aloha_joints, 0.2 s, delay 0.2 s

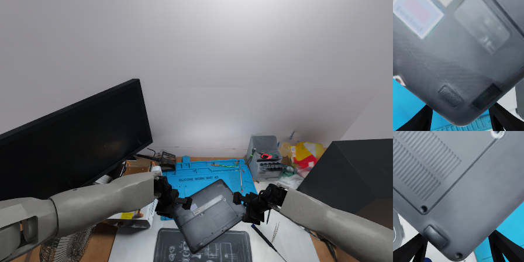R joints -31 -45 68 85 -10 -32 39, 499 -162 32, 8 35 -93, 97 -23 0, 65. L joints 51 42 -92 -81 2 22 49, 507 154 34, -4 -20 -98, -97 22 0, 60. Torso joints -177. Base. Camera 157 61 875, 71 -1 -71, 0 -100 2
[0.895, 0.736, -1.612, -1.416, 0.035, 0.381, 0.860, 0.66, -0.546, -0.792, 1.186, 1.483, -0.174, -0.563, 0.689, 0.72, -0.177, 0.000, 0.000, 0.000]

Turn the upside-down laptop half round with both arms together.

[0.886, 0.714, -1.595, -1.420, 0.049, 0.351, 0.847, 0.60, -0.541, -0.768, 1.184, 1.493, -0.189, -0.532, 0.699, 0.66, -0.177, 0.000, 0.000, 0.000]
